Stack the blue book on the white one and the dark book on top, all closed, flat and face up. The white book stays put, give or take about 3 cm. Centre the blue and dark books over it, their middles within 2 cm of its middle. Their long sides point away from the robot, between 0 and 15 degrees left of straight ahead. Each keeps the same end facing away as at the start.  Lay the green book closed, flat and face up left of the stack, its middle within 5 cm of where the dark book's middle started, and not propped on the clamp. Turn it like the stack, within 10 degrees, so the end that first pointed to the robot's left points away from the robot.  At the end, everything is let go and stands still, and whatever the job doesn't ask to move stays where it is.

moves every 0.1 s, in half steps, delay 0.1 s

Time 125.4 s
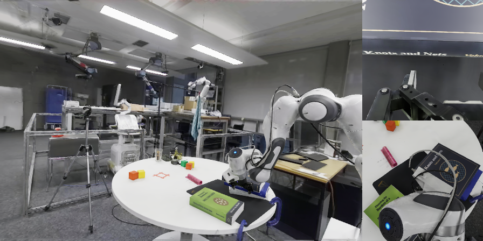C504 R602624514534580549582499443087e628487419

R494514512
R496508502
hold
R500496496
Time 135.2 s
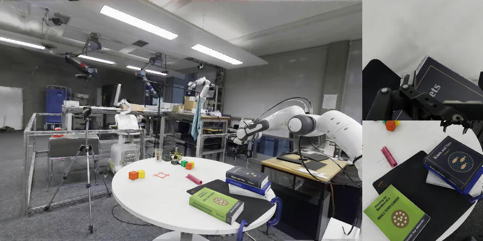C504 R625603588504598517599498487087e659511466

R491564522
R491552518
R492546516
R496548516
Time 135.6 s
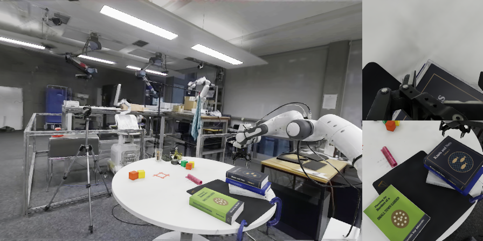C504 R624608589504599516599498488087e660516468

R496550516e514540518
R496552516e516542518
R496552516
R498550518504502506500
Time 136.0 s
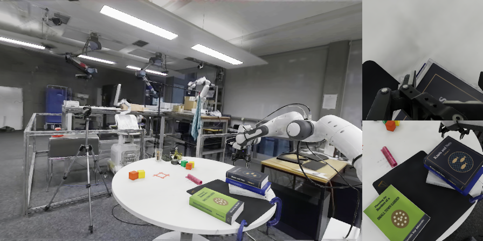C504 R624611588504599516599497490087e661517468

R496544518504502506500
R494540516502504506500
R494536514502504506500
R496534514502504506500
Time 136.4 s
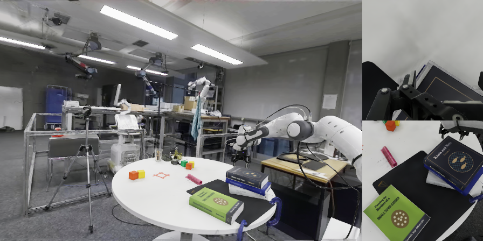C504 R624612588504599516599498490087e661518469

R496532516502502504500
R496532516502502504500
R496530514
R496522512
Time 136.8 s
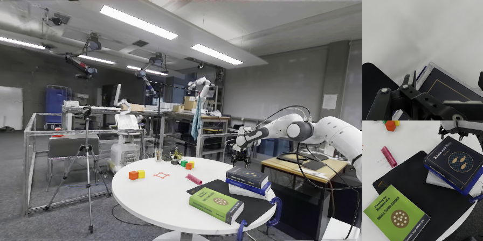C504 R624615589503599516599499489087e661520470

R498510508
R498500504
R498494500
R500494498
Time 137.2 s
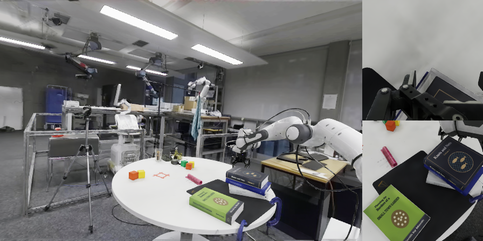C504 R623617591502598517599500489087e661523470

R500496496
R502498494
R502498494
R502498494
R502498494
R502498494
R502498494
R502498494
R502498494
R502498494
R502498494
R502498494
R502498496
R502498496
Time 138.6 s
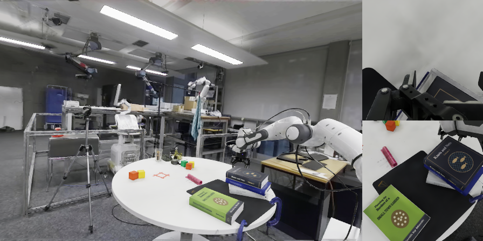C504 R623616590502599517599500489087e661523470

hold
hold
hold
hold
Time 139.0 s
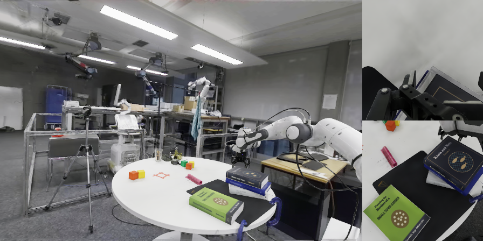C504 R623616590502599517599500489087e661522470

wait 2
R500500498
R500500494
R498502486
R498502482
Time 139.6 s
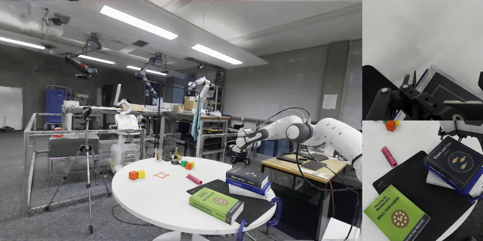C504 R624616589503599516599499489087e661521470

R495502478
R497502476
R497502476e518460492
R499502474e518460492
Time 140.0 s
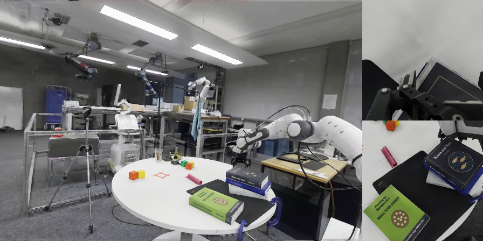C504 R623617586503599517599499489087e662517469

R499504470
R501508466
R501508464
R499510460
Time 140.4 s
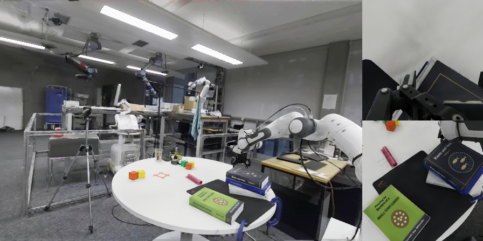C504 R623616585503598519599499489087e663514468

R499510458496502502500
R499512458
R497512462494502502500
R497512468494502502500
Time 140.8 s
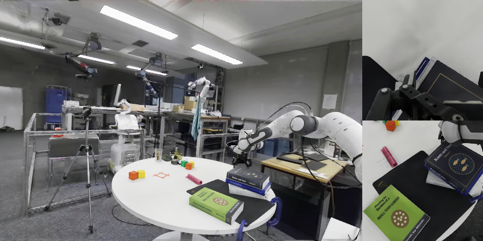C504 R624616583503598519599499489087e663511467

R495512472494502504500
R495512476494502504500
R495512476496502504500
R493512478
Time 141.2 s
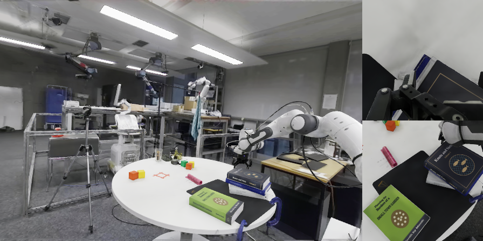C504 R624616582503598519599499489087e664510467

R493512478
R493512478494502502500
R493512480494502502500
R493512480494502502500
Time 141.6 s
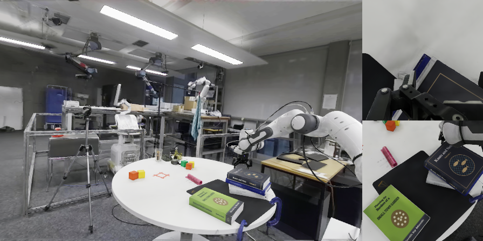C504 R624616582503598519599499489087e664510467

R494512488494502502500
R494510498
R495504518
R495496536
R493464542
R491436546
R487410542500498506500
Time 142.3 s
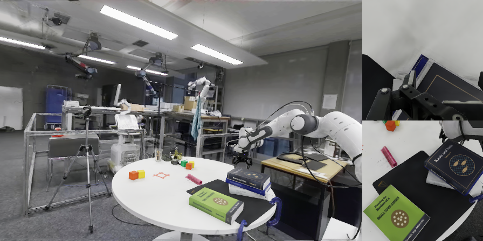C504 R625611584506598517599497487087e664510467

R485394534500496508500
R487386526500496508500
R489380520498496508500
R488416516498496508500e512500504
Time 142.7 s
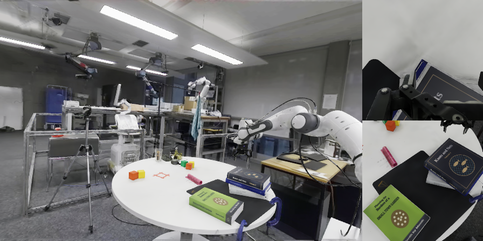C504 R625594587506598518599496487087e664508466

R486454512496496508500e512510508
R490488512498496508500
R496506514498496506500
R496510516
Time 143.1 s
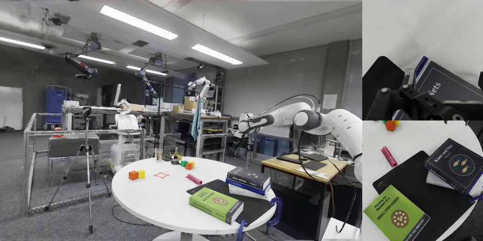C504 R624587587504598517599498487087e665506465

R496510516
R496508516
R496502516
R496498514
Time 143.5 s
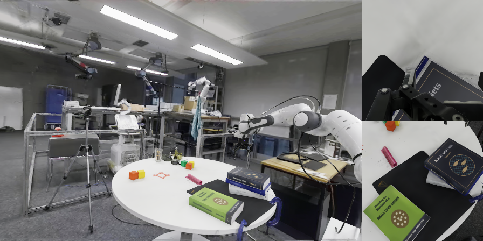C504 R624589588502599516599500488087e665508466

R496494508
R496494504
hold
hold
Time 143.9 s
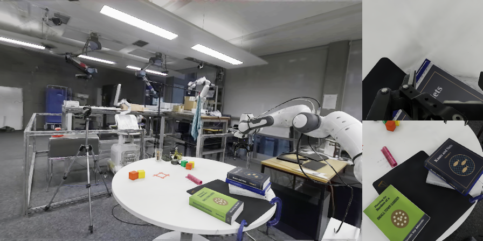C504 R623589589502599517599500488087e665510467

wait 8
R504502498
R504502498
R504502498
hold
hold
hold
hold
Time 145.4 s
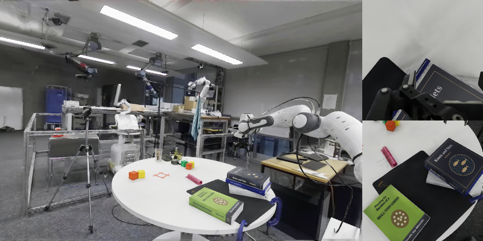C504 R623589589502599517599500488087e665510467

hold
hold
hold
hold
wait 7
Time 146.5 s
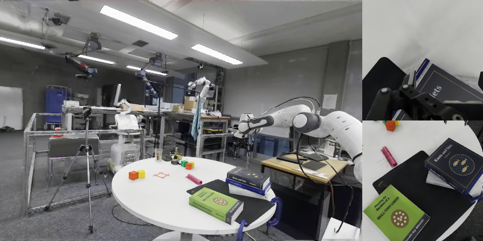C504 R623589589502599517599500489087e665509467

hold
hold
hold
hold
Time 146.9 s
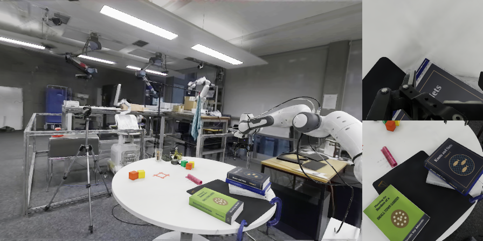C504 R623589589502599517599500489087e665509467

done
